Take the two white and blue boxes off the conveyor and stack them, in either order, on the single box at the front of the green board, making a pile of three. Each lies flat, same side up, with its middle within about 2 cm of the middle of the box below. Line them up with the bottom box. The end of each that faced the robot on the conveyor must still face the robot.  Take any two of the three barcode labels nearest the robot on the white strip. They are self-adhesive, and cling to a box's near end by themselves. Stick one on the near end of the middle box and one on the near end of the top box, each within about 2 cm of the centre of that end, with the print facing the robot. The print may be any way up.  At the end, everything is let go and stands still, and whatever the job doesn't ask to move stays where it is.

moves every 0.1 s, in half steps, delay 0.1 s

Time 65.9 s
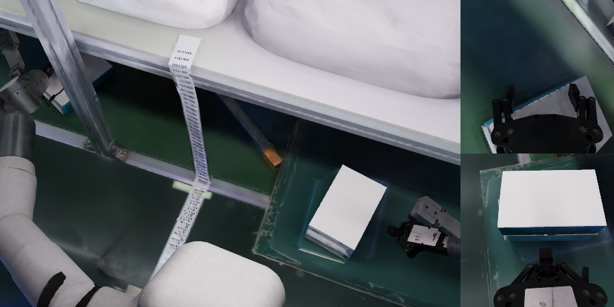C564 R584792343434563540550497587000e613722244 L385809464501560580584456531070e394755334

L518516474498510501500
L516518475498510501500
L516518475497510499500
L515518476496508499500
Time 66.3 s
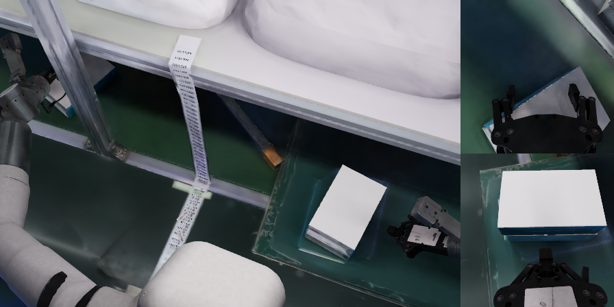C564 R584792343434563540550497587000e613722244 L388808461507558581586456525070e391756330

L515518477496508501500
L513518478498508501500
L512518481497506499500
L510518481496506499500
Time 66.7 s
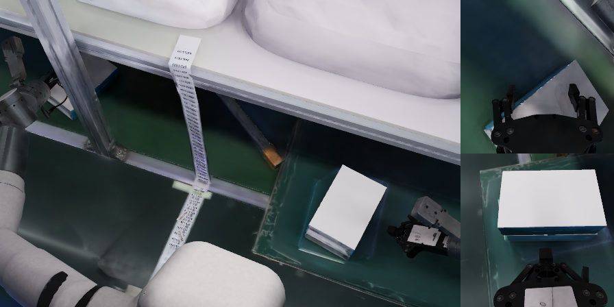C564 R584792343434563540550497587000e613722244 L390808458510558581587455521070e388755327

L513518483496506501500
L511518483
L511516483497504499500
L509516484497506499500
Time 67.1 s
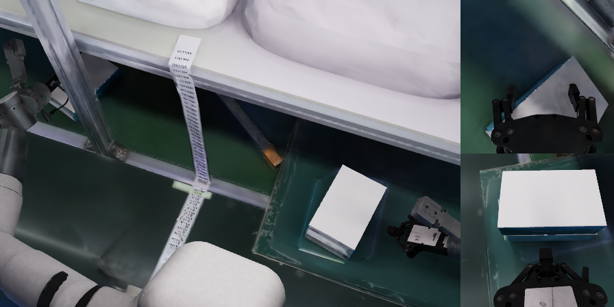C564 R584792343434563540550497587000e613722244 L391809456512557581588455518070e387755326

L508516487
L508516487
L508516487496504501500
L508516487
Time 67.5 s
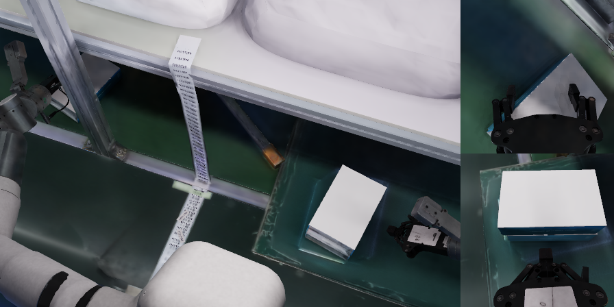C564 R584792343434563540550497587000e613722244 L392809455514557581588455516070e386755325

L509516488
L509516488497504499500
L509514488
L501516491
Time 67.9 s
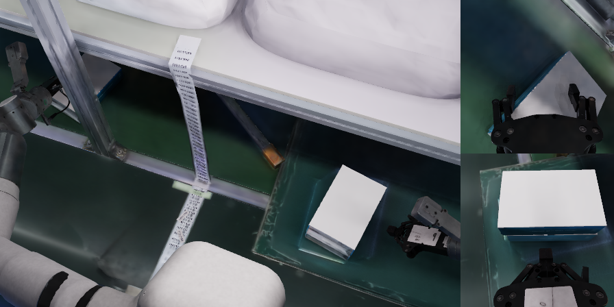C564 R584792343434563540550497587000e613722244 L393809454516557581588455514070e386755324

L497514492
L495514493496502501500
L494514494
L494512496
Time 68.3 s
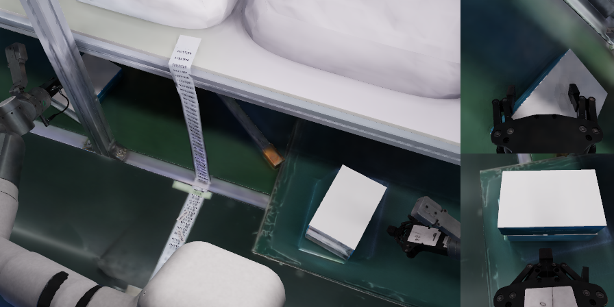C564 R584792343434563540550497587000e613722244 L393810454517558580588455514070e385755324

L497508497
L499506498
L499506498
L499506498
L499506498
L499504498
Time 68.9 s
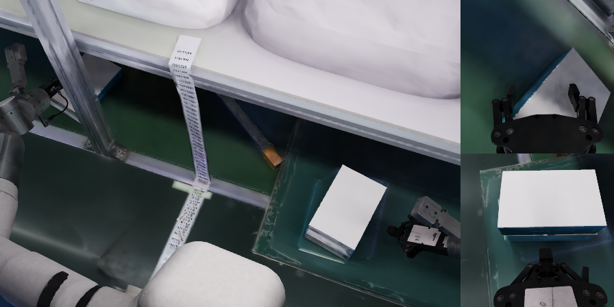C564 R584792343434563540550497587000e613722244 L392810454516558580589456514070e386755324

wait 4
R492494507499502503500 L504502511503494501500
R484490514497506503500 L506502523505484502500
R477486519498506505500 L513498529506480500500
R476486517498504505500 L518494527506484500500
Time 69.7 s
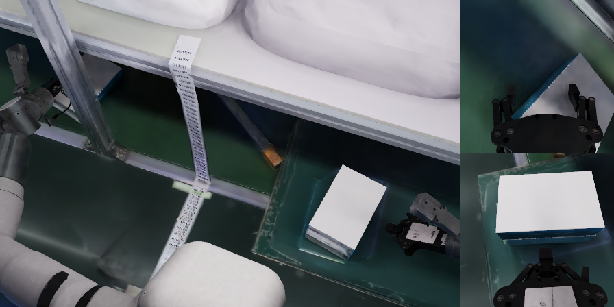C564 R581791345434562542553500585000e613721244 L392812457507557582588457522070e389757326

R481488518497504503500 L516492528506484500500
R479488518497504503500 L515492529506482500500
R477488519499504504500 L523494515504492499500
R475488520499504504500 L529494502
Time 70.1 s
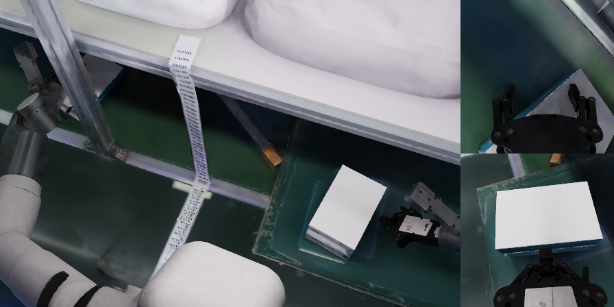C564 R578789349434561543557504582000e613721246 L395811461498555584585457530070e393761327

R475492520497506503500 L530496494499508498500
R473492520495506504500 L532496488497516497500
R473492520498504505500 L528498484495518498500
R476492521498504505500 L526500484497516497500
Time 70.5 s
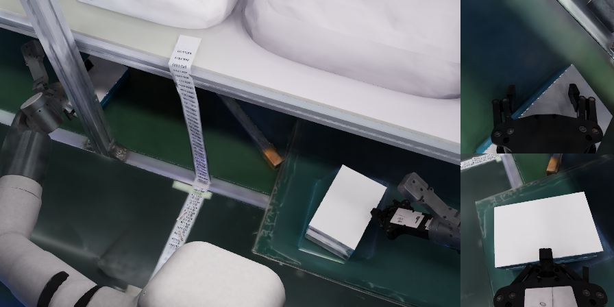C564 R574787353434560545560507579000e613722248 L400811459507556582587457523070e392760327

R478494516497504503500 L523500487497514499500
R476496517497504503500 L523500487497514499500
R474496518498506505500 L528500484495516498500
R473496520498506505500 L527500482495518498500
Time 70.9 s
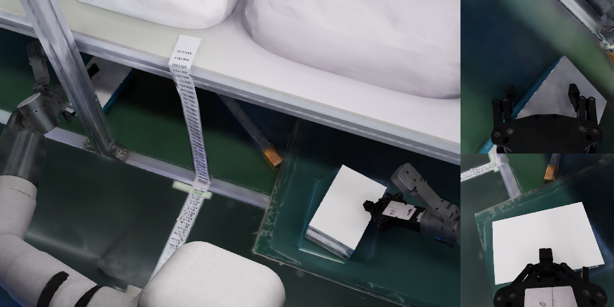C564 R570786357434560546564511576000e613722250 L405811456516559579589456515070e390759326

R473498518496506506500 L526496484497516497500
R476498515497504503500 L521498488497514499500
R476500515497504503500 L523496487497516499500
R474500518498504505500 L521494488497516497500
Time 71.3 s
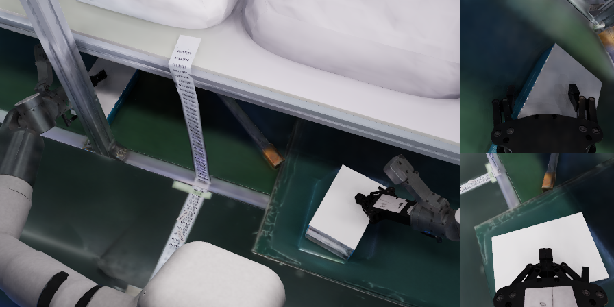C564 R566786360435559548567515573000e613722253 L411812452527561575589455505070e388757326

R473502518496504506500 L519492489497516497500
R473502518495506504500 L521492488497516499500
R481502513 L512490493500510500500
R479500512499502503500 L513490495499512498500
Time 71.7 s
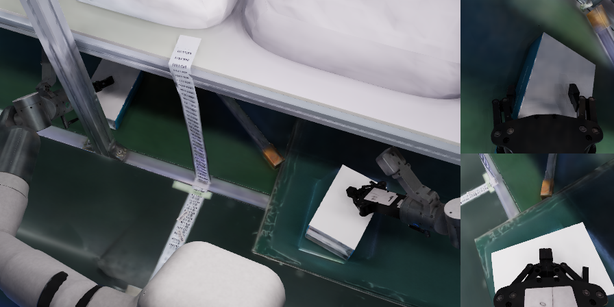C564 R562786364435558549569518570000e613723256 L415812449535562570588453497070e387755327

R476502517498506505500 L520490491499518496500
R472502516496506506500 L520490491499518496500
R475502513495504504500 L516490492497514499500
R476500515497504503500 L518490491497516499500
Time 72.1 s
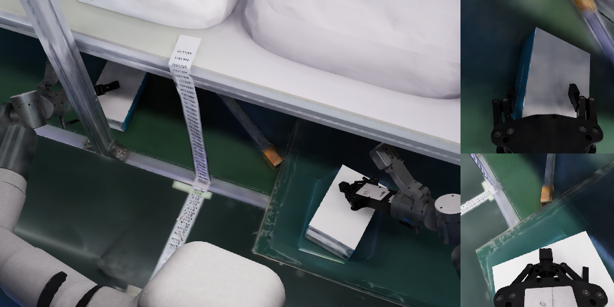C564 R558786367436558551572522566000e612724259 L420812446545563563586451488070e387753329

R473502518498504505500 L523490492499518496500
R470502517496504506500 L521490493497518497500
R476502517497504503500 L519490493497518499500
R479502518497506503500 L521488494499518498500
